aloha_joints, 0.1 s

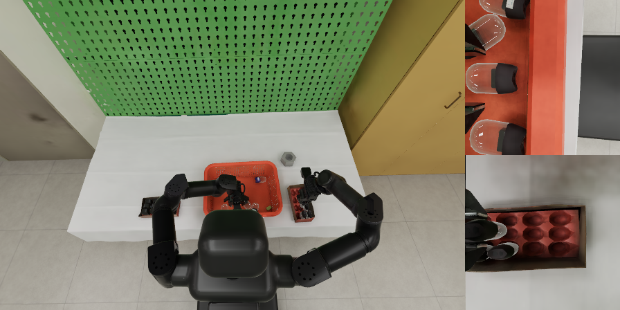R joints -96 -67 118 -93 -137 58 -43, 388 -378 144, 1 -4 -100, 4 -100 4, 24. L joints -77 16 -112 -82 -18 -13 -62, 401 -6 58, 1 0 -100, -8 100 0, 52. Camera -89 -21 1403, 53 3 -85, 1 -100 -2
[-1.341, 0.283, -1.963, -1.432, -0.309, -0.224, -1.084, 0.50, -1.672, -1.168, 2.064, -1.622, -2.387, 1.010, -0.745, 0.23]

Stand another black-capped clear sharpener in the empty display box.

[-1.301, 0.280, -1.935, -1.405, -0.343, -0.241, -1.090, 0.51, -1.657, -1.162, 2.067, -1.616, -2.374, 0.995, -0.732, 0.00]
